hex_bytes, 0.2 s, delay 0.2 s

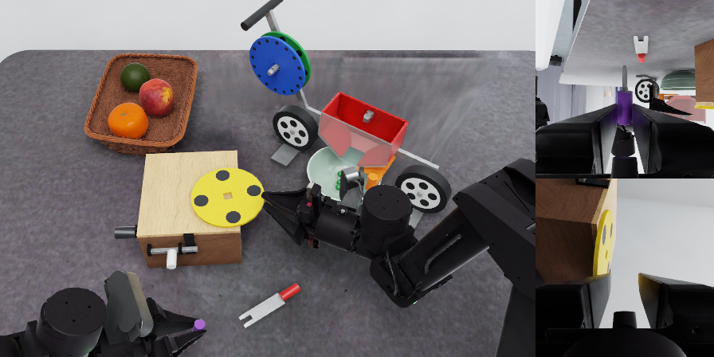R 10 614 452, -89 6 45, -10 -99 -7, 28. L -89 646 262, 80 46 39, -44 1 90, 14. Camera 753, 1 78 63, 100 -1 0

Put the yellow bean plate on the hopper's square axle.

8007987ED80080584FAD7800800800800800800FFF
